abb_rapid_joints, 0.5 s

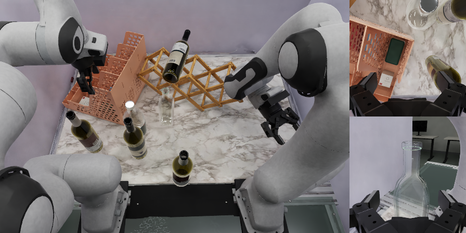R joints 22 10 -18 -147 -24 82 123, 170 -407 182, -85 -49 -20, -50 87 0, 84. L joints 1 -41 1 -152 0 112 46, 334 310 315, 1 0 -100, -100 0 -1, 85. Camera -165 40 935, 50 -2 -87, -2 -100 1
T_ROB_R: MoveAbsJ [22.5,10.0,-17.8,-147.1,-24.0,81.7,122.6], vmax, fine, tool0;
T_ROB_R: g_MoveTo 84.5;
T_ROB_L: MoveAbsJ [0.5,-40.6,0.5,-152.3,0.2,112.1,45.9], vmax, fine, tool0;
T_ROB_L: g_MoveTo 85.0;

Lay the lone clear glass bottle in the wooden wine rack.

T_ROB_R: MoveAbsJ [22.2,8.9,-18.2,-153.5,-26.6,86.9,124.2], vmax, fine, tool0;
